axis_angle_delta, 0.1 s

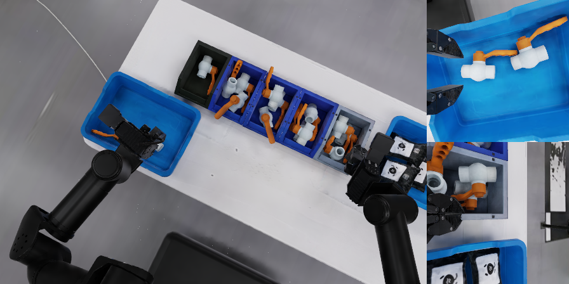R 621 -171 70, 58 1 -82, 2 -100 0, 3. L 353 394 84, 14 -3 -99, 96 -23 14, 48. Camera 210 125 1410, 17 8 -98, 45 -89 0

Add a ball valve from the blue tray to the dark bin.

right position: -0.2 0.0 -0.2; rotation: -0.33 0.86 0.39 0.2; gripper: 0.0
left position: 0.3 -0.5 -2.8; rotation: -0.44 0.26 -0.86 0.6; gripper: 4.9
